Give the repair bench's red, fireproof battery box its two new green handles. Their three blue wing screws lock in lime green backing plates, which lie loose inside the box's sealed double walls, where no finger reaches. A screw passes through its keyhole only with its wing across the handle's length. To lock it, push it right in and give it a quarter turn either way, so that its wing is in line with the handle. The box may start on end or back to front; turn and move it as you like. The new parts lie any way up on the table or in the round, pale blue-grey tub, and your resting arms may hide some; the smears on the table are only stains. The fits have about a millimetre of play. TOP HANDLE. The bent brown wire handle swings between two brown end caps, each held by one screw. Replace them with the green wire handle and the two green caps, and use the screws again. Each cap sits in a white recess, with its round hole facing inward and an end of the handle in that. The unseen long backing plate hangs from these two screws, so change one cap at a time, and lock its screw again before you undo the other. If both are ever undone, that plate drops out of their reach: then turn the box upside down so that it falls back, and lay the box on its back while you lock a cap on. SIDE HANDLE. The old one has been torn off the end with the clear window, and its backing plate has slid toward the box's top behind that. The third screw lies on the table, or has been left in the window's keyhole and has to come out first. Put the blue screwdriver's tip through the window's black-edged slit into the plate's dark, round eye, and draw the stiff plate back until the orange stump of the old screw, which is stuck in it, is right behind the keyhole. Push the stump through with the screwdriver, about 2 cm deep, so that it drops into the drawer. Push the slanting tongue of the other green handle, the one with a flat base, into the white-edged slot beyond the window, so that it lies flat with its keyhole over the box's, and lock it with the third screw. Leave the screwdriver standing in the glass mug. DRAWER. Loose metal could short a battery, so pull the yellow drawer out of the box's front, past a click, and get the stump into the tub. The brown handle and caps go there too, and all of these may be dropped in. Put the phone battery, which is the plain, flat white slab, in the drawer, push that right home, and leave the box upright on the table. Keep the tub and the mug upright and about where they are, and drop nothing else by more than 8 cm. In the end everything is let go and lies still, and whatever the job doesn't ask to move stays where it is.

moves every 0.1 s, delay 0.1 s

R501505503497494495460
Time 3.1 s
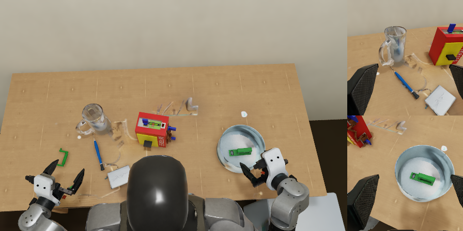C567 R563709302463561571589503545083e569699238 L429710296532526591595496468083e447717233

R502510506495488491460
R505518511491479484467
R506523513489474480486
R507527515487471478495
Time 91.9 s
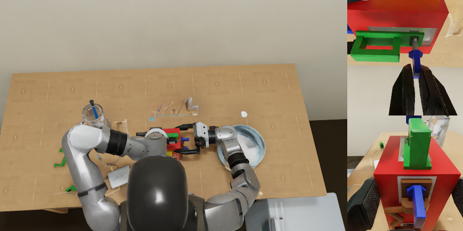C567 R504731322401513494494501600072e557710283 L490716325499587549400501495006e450658300

L500500497
L500500497
L500500498
hold
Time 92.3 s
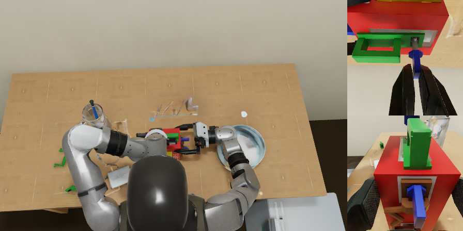C567 R504731322401513494494501600072e557710283 L490716324499587549400502496006e450658300

L500501500
L500503501
L500504501
L500505501
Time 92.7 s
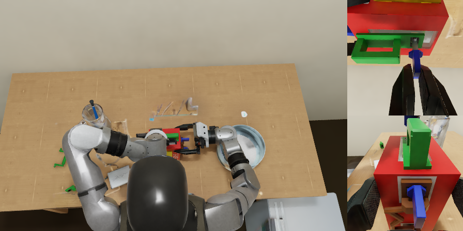C567 R504731322401513494494501600072e557710283 L490716324499587550400502496006e450658300

L500505500
L500506500
L500504500
L500505500
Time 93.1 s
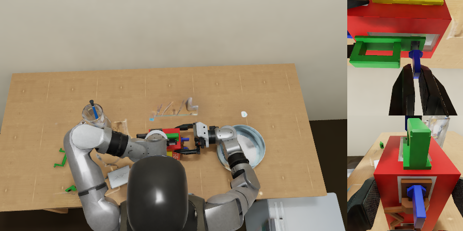C567 R504731322401513494494501600072e557710283 L490718324500587550400502496006e450659301

L500505500
L500505500
L500505501500501501495
L500506501
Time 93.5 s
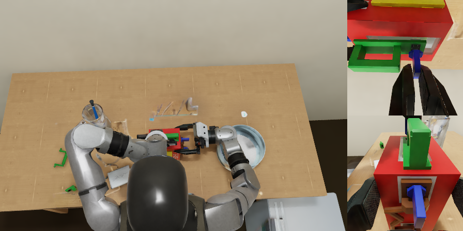C567 R504731322401513494494501600072e557710283 L490719324499587550400502496006e451660301

L501505501
L500503500
hold
hold
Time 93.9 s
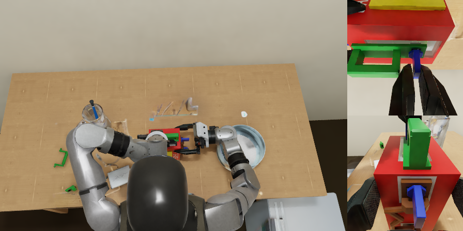C567 R504731322401513494494501600072e557710283 L490720324499587550400501497006e451660301

hold
L501501500500508500495
L502501500500516500495
L502501499500522501495
L502500498500524501495
L502500498500524501495
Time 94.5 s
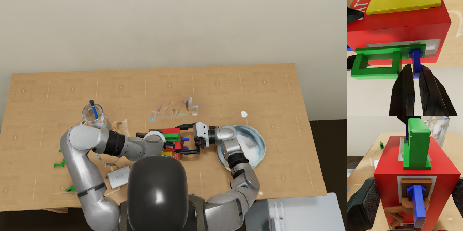C567 R504731322401513494494501600072e557710283 L491720325510587549402501518006e447659299

L502501498500524501495
L502501498499524501495
L502501498499524501495
L502501498499524500495e489502495
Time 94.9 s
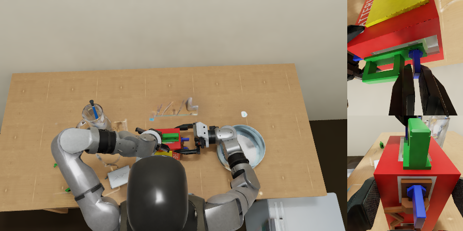C567 R504731322401513494494501600072e557710283 L491720324523587544410501544006e443657297

L501501498500524500495e490503496
L502500497500525501495
L502500497500525501495
L501500497499524501495
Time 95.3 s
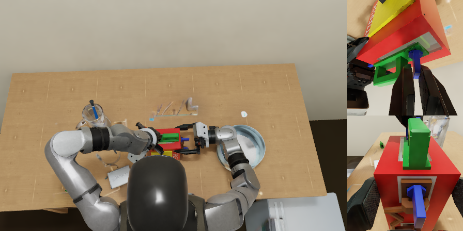C567 R504731322401513494494501600072e557710283 L492720324535587536427501568006e440657295

L501501497499524500495
L501501497499524501495
L501500497499524501495
L500500496499524501495
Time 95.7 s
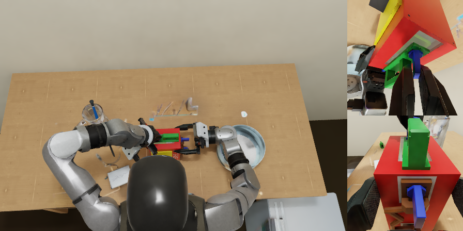C567 R504731322401513494494501600072e557710283 L493720324544587525449502586006e439657294

L500500496499524501495e497506501
L500500496499524500495e497507502
L500500497499524500495
L500500496500524501495
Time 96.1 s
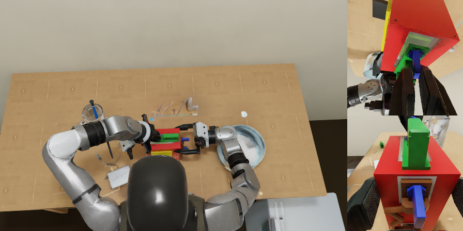C567 R504731322401513494494501600072e557710283 L493720323549586511475502597006e439659295

L500500496500523501495
L500501497499515501495
L500501497498508500495
L500501498
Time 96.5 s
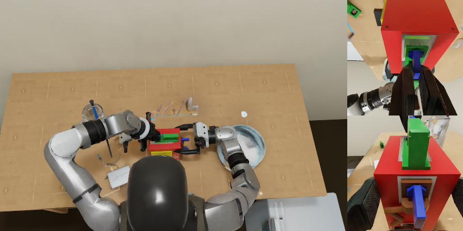C567 R504731322401513494494501600072e557710283 L493720323550587502495501600006e439659295

L501501498
L500500500500500500495
hold
hold
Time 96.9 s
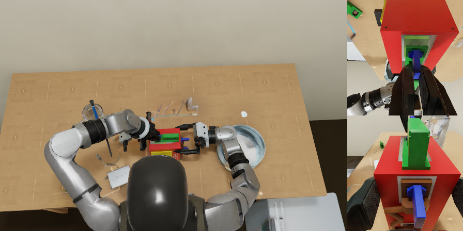C567 R504731322401513494494501600072e557710283 L493720323550586501495501600006e439659295

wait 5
R501494500 L500500500500500500514
R501487500 L500500500500500500511
R498480500502498494490 L500500500500500500508
R495474500506494490490
R489471500511491485490
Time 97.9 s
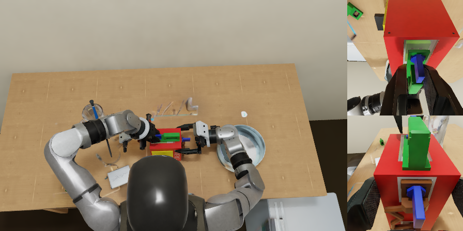C567 R506729322403524492493505600072e560707283 L493721323550587501495502600016e440659295

R486470502514489483490 Le504493499
R483470502515488482490 L501490501e504488497
R482471501515487483490 L501482501
R482476498515487482490 L495478499499496500500
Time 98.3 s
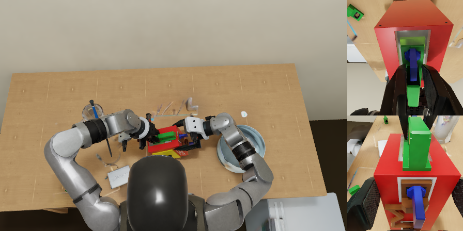C567 R504724323415551487482496598072e563698289 L491719323547588500495502600017e440656294

R481480496514486482490 L492476497499493500500
R481487493513485481490 L478479493499485503500
R484493491511485479490 L464484490499478506500
R486495492512486479490 L442494485496470513540
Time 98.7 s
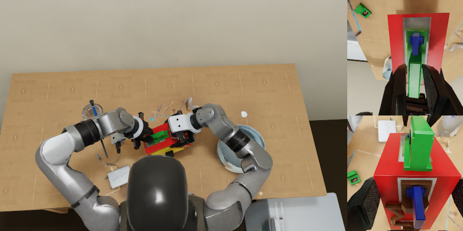C567 R499720322433573484466489593072e560691297 L484711321544590507479503598017e436652288

R488498494512487479490 L433499480492467516540
R488500500514489480490 L438502475490469515540
R488502500514488479490 L442503477490471514533
R489507500514488479490 L453503480492477511520
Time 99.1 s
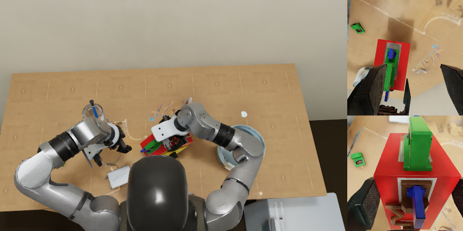C567 R496723319459590485449491586072e551685303 L462710315525596514443502582074e429650277

R491509500514488478490 L460502484493480510508
R492512501514489478490 L472502489495486507500
R493514502514489478490 L480501492496490505500
R494515504514490479490e462483508 L489501495497494503500
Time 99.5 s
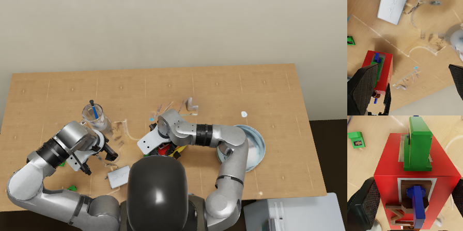C567 R493729316488599495434496575072e539681308 L451710311513598512428501570082e426651272

R496514505514490479490e460483505 L495501497498497501500
R496509506512492483490 L499501498
R497507504509494487490
R497500507507498494490
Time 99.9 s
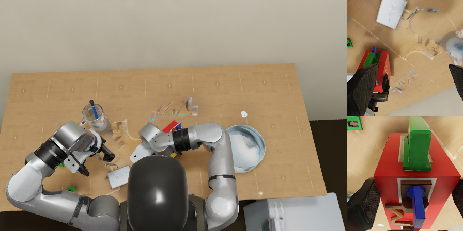C567 R492735315512599506426504567072e528678309 L450710310512599512427501568082e426651272

R496495508505499499490
R495492508504500502490
R494491507503499502490
R494491507503499502490
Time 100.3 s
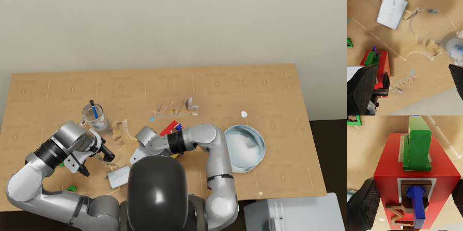C567 R493736315514599508426505567072e526678308 L450710310512599511426502568082e426651272

R494491507503499502490
R494493505502499502490
R496496503
R498498502
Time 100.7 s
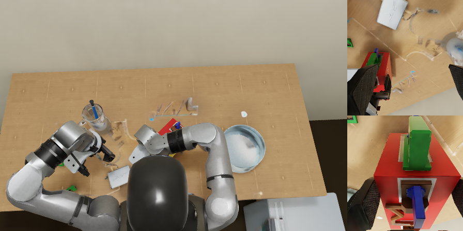C567 R492735317513599510425503566072e526677308 L450710310512599511426502568082e426651272

hold
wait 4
R500504500
R501507501
R501509501
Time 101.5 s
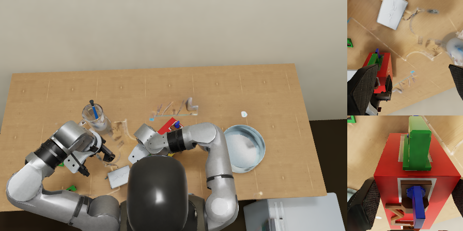C567 R491735317513599510425503566072e526677308 L450710310512599511426502568082e426651272

R501510500
R501509499
R501508499
R501505499e498498500
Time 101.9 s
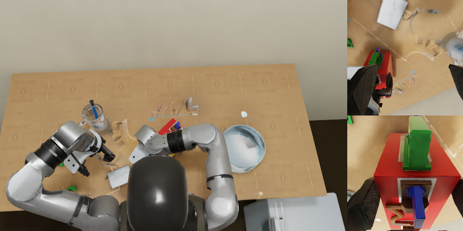C567 R492737317513599510425503566072e525678308 L450710310512599511426502568082e426651272

R500504499e498497500
R501504499
R502503497
R502503497
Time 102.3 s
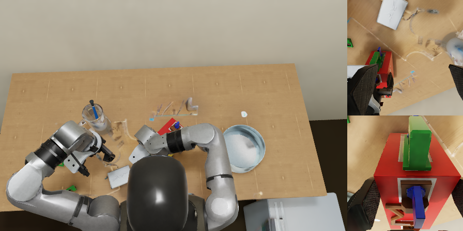C567 R491737318512599511425502566072e525678308 L450710310512599511426502568082e426651272

R502503497
R502503497
R502502498
R501502498
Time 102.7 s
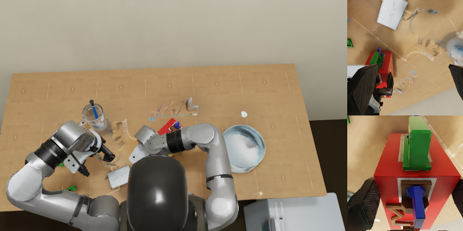C567 R491738318512599511425502566072e525678308 L450710310512599511426502568082e426651272

R501502498
hold
hold
hold
R501501500500500500514
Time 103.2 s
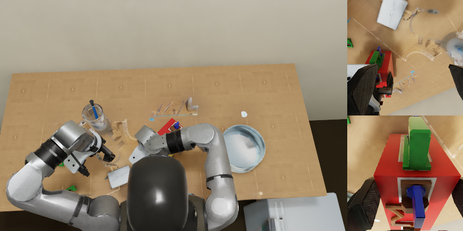C567 R491738318512599511425502566072e525678308 L450710310512599511426502568082e426651272

R501501500500499500511
R501500500500499500509
hold
R498499500
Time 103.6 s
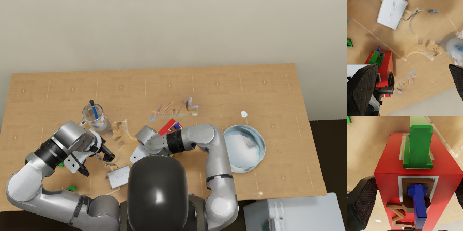C567 R492738318513599511425503566081e525678308 L450710310512599511426502568082e426651272

R498499500
hold
hold
hold
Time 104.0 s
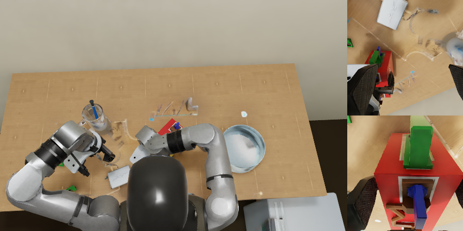C567 R492738318513599511425503566081e525677308 L450710310512599511426502568082e426651272

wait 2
R499490499
R497481498
R497464496
R498452494
R501448494498505504500
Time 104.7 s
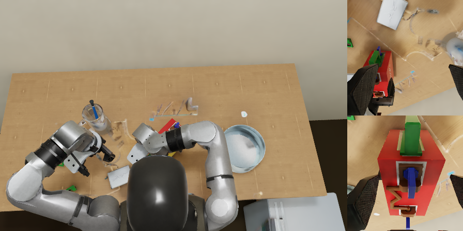C567 R490726318512598513424501565082e526671308 L450710310512599511426502568082e426651272

R504451494497508508500
R510466494497517519500e535482497
R513478493497523527500e548499496
R517491491497527532500
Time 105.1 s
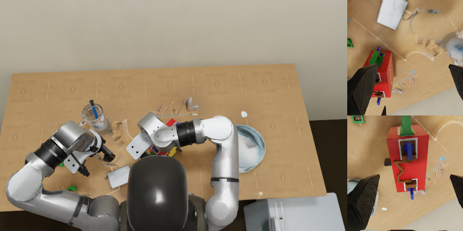C567 R494713317495599510438489578082e536666307 L450710310512599511426502568082e426651272

R515495492498527534500
R514495495500527534460 L508503502
R514492498502527534460 L516507503
R515491500503527534462 L533513505
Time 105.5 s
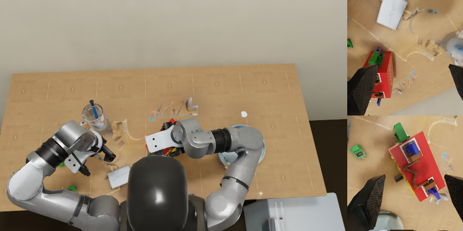C567 R500714314460591512477477595049e554680301 L452711310511599511427501568082e428650275

R516490502503528535481 L544516507
R517489504504529535493 L556519508
R519488505504530534500e527538436 L560520510501498498500
R519490502504528534500 L556519510501497497500
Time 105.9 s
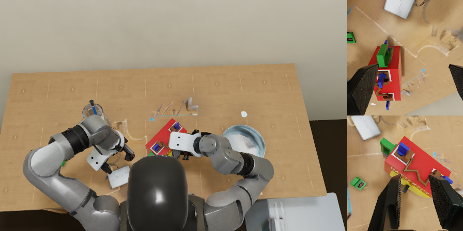C567 R507714314435568533524478594031e565699283 L469719313509599509429500570082e439648286

R516492500503526535500 L551515511501497496500
R514503501504525534500 L541511511502496496500
R513513503505524532500 L535508510502497497500e523512516
R511534504505517519500 L525504508502497498500e514510511
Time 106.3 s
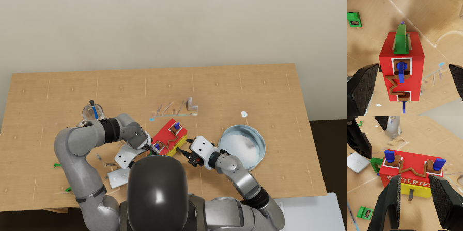C567 R514717314429539558562498578031e567708256 L484725316510599510428500570082e451650296

R503548500504507509500 L519502507
R496556496502500502500 L510498505
R494559493 L505498503
R493551491499496501500 L502497502
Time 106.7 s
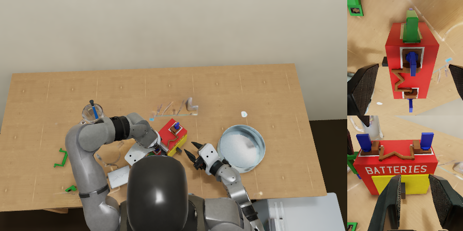C567 R516734317432531566569499572031e559712244 L488726317510599510428500569082e454652298

R493543491498497501500 L501498502
R494530490498497501500 L501498502
R494521490498498502500 L501498502
R494511491498498502500 L501498502
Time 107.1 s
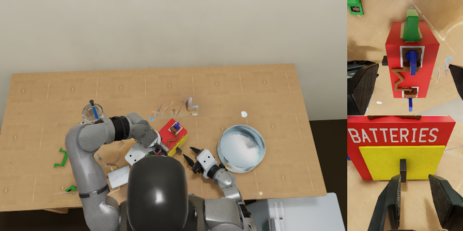C567 R516746316431532565568498573031e556715245 L489726317511599511428500569082e454652298

R493505492498498502500 L501498501
R493502492498498502500
R494502492498498502500
R494501492498498502500
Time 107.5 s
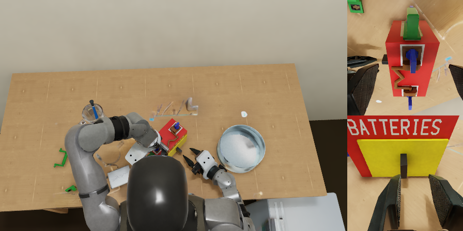C567 R516747316431532565568498573031e556715245 L489725317511599511427500569082e454652298

R494501492498498502500
R495500494
R497499497
R498499498
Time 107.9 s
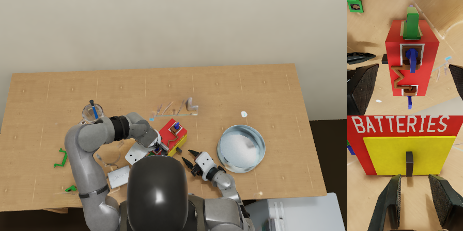C567 R514747315430532563567500574031e556715245 L489725317511599511427500569082e454652298

hold
hold
hold
hold
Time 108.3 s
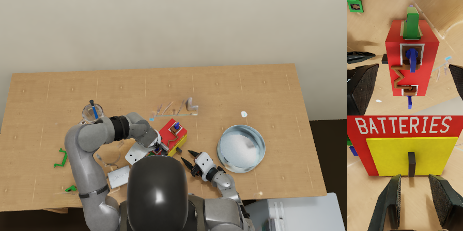C567 R514747314429532563567501574031e555716245 L489725317511599511427500569082e454653299

hold
R495502503500501500493 L500509500
R489505505500501500493 L501518500499499500500
R486507509 L502526502
R487510510 L502529505
R489510509 L501525507
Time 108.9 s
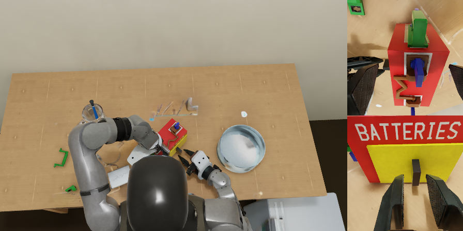C567 R509748317429530564567501574024e553717247 L490733317512599509427503568082e455656301

R491509508 L501519507
R495507505 L499511505
R498505502 L499505503
R499504500 L498502502
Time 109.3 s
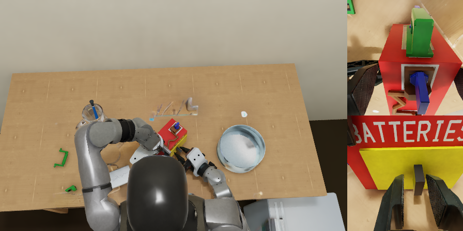C567 R507749319429531563567501574024e552718249 L491737318511599510426502568082e457660303

R499503501 L498502501
R499502501500500499476 L498502501500501500460
R500502501500500499476 L498502500500501500460
R499501500500499500489 L499502500500500501460
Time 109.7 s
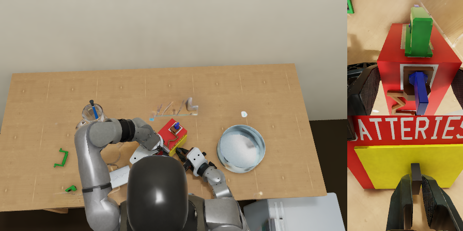C567 R508750319430531564568500574009e552719249 L490737318512599510427502568072e457660303

R498501499500499500492 L499502500500500501460
R499501499499500500492 L499502500500500501460
R499501499499500500492
hold
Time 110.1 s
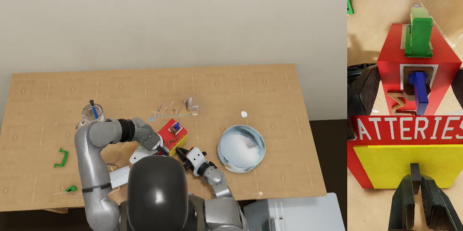C567 R508750319430531564568500574009e552718249 L490737318512599510427501568072e457660303

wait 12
R503500497
R506500494
R512500488
R517500483
R522499478
R525499476
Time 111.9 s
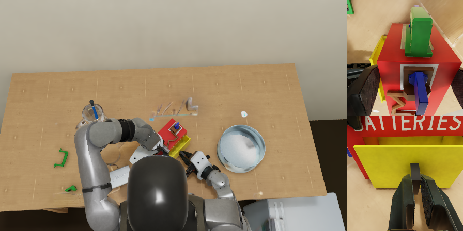C567 R513750315430531564568500574009e554716245 L490737318512599510427501568072e457660303

R526499475
R526498476
R521498480
R517498485
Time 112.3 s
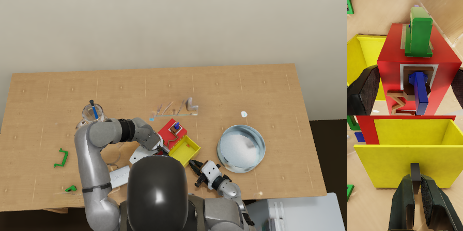C567 R521751305429533563567502575009e557712239 L490737318512599510427501568072e457660303

R512496496
R508496500503501500492
R505496502
R505497502
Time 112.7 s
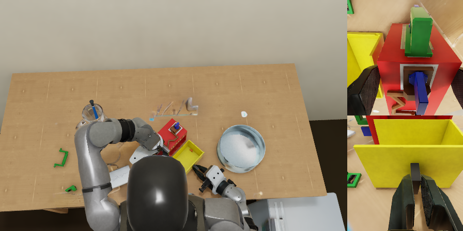C567 R523750304429532563567501575009e558711238 L490737318512599510427501568072e457660303

R504496502
R504497502
R503497502
R502498501
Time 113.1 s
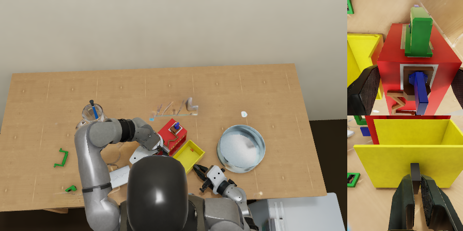C567 R523750304429531563567500574009e558711238 L490737318512599510427501568072e457660303

R502499501
hold
hold
hold
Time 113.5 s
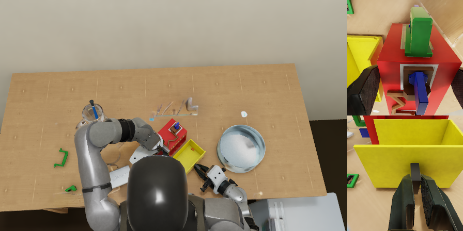C567 R524749304430531564567500574009e558711238 L490737318512599510427501568072e457660303

hold
L499501500500500500514
L499501500500500500511
L499501500500500500509
hold
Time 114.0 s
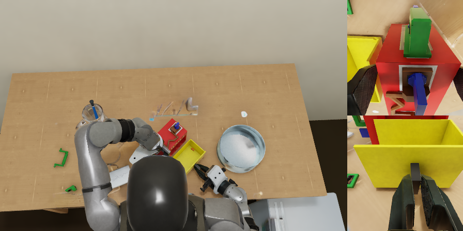C567 R524749304430531564567500574009e558711238 L490738318511599510427501568082e457660303

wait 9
L501500500
hold
L499491498
L499481497
R500492499 L496470494498497499500
